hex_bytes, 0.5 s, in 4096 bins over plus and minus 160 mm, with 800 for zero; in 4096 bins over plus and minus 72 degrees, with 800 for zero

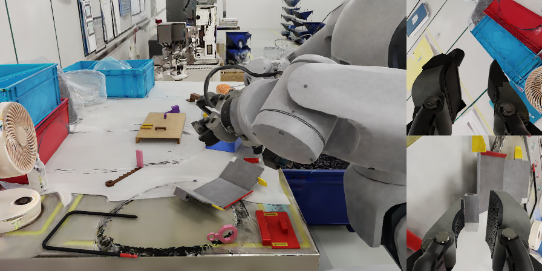R 124 341 757, -16 49 -86, -40 -82 -40, 20. L -1 204 569, -44 35 83, -51 67 -55, 20. Camera 400, 0 38 93, 100 0 0

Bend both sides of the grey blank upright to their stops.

8047F6809800800800D83800800800800800800D70
